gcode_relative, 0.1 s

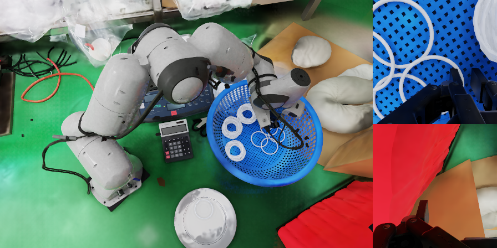R 348 -361 399, 48 -2 -88, -1 100 -3, 89. L 579 37 25, -2 1 -100, 50 87 -1, 20. Camera 55 3 963, 26 27 -93, 71 -71 0

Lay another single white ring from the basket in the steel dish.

T2 G91 G1 X0.1 Y0.0 Z-0.6 A-0.1 B0.0 C-0.2 S0.0
